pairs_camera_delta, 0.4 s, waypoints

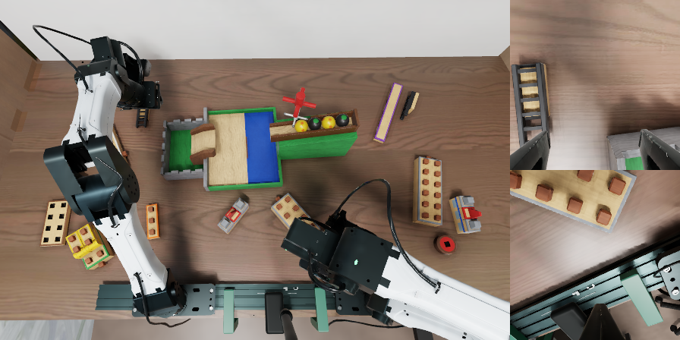R 145 207 625, 2 35 94, 88 44 -18, 0. L -300 -199 818, 9 -5 99, 100 0 -9, 57. Camera 806, -2 -34 -94

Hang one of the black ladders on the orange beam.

R: position x=+0 y=+0 z=+0 rotation rx=+0.0 ry=+0.0 rz=-0.1 | L: position x=-49 y=-13 z=+29 rotation rx=+5.5 ry=-3.6 rz=-1.6 grip=+1
